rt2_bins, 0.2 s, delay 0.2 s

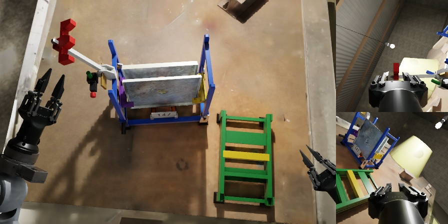R 387 -330 221, 83 48 -28, 54 -57 62, 21. L 459 350 457, 92 -32 23, 9 -42 -90, 41. Camera 156 56 1149, 32 3 -95, 8 -100 0

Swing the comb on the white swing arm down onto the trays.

0 128 128 128 128 128 128 203 132 127 128 128 128 128 150
